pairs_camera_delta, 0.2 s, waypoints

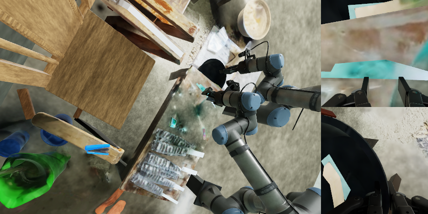R 392 -228 1109, -67 1 74, 68 -40 61, 12. L 262 -64 1006, -39 -14 91, 68 62 39, 44. Camera 1313, 39 14 -91

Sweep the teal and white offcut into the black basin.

R: position x=+0 y=+0 z=+0 rotation rx=+0.0 ry=+0.1 rz=+0.0 grip=-12 | L: position x=+10 y=-11 z=+5 rotation rx=-0.8 ry=+0.0 rz=+0.3 grip=+1
